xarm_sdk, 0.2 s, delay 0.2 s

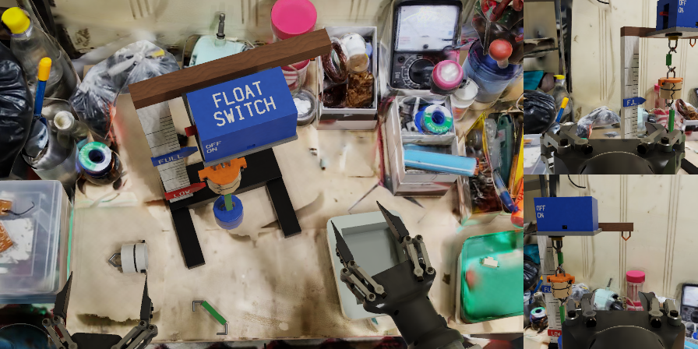R 382 -162 300, 92 37 -16, 37 -93 0, 63. L 337 161 233, 99 -9 -14, -10 -100 -1, 97. Camera 121 -30 1148, 36 -2 -93, -4 -100 0
right.set_servo_cartesian([381.6, -162.5, 300.1, -178.4, -80.8, 20.2])
right.set_gripper_position(551)
left.set_servo_cartesian([336.7, 161.2, 232.8, -177.2, -82.1, -8.3])
left.set_gripper_position(850)

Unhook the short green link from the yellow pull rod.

right.set_servo_cartesian([406.9, -99.2, 299.5, -136.4, -88.7, -18.7])
right.set_gripper_position(408)
left.set_servo_cartesian([336.8, 153.2, 225.8, -183.0, -82.1, -3.1])
